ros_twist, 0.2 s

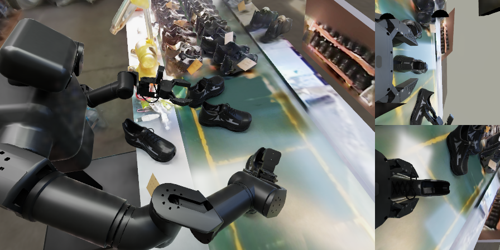R 661 -210 62, 32 41 -85, 80 -60 0, 73. L 485 223 174, 95 -17 -25, -17 -99 2, 108. Camera 303 -427 864, 13 56 -82, 97 -22 0

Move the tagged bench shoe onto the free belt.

right_twist: {linear: {x: 0.003, y: 0.000, z: 0.006}, angular: {x: 0.02, y: -0.03, z: 0.00}}
right_gripper: {position: 0.099}
left_twist: {linear: {x: 0.000, y: 0.000, z: 0.000}, angular: {x: 0.00, y: 0.00, z: 0.00}}
left_gripper: {position: 0.108}
